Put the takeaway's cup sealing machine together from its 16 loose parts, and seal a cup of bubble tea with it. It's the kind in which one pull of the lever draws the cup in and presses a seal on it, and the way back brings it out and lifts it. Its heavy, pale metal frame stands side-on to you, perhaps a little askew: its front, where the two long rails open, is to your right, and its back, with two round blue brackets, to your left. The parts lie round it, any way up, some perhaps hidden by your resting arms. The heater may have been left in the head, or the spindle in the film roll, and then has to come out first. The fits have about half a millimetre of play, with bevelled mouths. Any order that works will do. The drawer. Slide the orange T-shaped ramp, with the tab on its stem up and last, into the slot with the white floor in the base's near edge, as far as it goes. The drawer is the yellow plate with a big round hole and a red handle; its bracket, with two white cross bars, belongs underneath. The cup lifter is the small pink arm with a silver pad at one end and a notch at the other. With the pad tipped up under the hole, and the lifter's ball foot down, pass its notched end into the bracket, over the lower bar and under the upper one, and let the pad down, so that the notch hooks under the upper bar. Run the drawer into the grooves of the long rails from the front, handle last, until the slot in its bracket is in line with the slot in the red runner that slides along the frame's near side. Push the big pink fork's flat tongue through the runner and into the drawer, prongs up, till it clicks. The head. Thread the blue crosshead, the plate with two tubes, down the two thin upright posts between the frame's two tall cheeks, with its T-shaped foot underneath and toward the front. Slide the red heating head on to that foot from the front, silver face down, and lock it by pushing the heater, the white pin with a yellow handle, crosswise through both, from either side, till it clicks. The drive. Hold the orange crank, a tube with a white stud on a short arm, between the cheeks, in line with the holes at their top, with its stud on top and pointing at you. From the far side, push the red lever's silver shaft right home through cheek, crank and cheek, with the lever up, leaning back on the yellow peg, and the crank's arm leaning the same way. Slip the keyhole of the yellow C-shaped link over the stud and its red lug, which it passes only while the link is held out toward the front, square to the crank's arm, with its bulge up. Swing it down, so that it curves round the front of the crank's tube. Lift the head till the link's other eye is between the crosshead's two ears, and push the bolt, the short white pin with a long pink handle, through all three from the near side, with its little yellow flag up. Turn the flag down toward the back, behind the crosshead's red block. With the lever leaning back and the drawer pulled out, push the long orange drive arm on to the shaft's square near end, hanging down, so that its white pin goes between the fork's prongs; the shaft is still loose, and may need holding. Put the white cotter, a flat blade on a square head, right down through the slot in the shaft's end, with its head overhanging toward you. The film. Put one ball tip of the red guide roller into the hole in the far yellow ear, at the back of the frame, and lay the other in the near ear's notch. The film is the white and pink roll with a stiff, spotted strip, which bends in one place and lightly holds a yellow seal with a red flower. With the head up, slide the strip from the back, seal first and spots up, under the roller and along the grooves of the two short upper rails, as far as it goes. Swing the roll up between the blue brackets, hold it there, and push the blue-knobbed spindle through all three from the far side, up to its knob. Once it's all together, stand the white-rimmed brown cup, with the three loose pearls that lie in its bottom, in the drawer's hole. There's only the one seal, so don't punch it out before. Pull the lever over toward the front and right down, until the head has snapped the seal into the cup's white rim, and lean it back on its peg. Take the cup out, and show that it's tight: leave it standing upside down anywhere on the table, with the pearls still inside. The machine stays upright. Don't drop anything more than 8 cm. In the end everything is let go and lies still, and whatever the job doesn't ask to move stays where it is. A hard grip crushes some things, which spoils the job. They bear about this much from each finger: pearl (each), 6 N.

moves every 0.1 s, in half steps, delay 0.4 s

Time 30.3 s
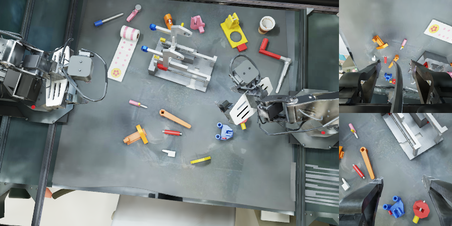C579 R544688301447575539574519565059 L446676300537593491504509600052

R518476536518518534500 L502488498
R518476536518518534500 L504488496
R513484527514510521500 L506488495
R510484523514510517500 L504488496
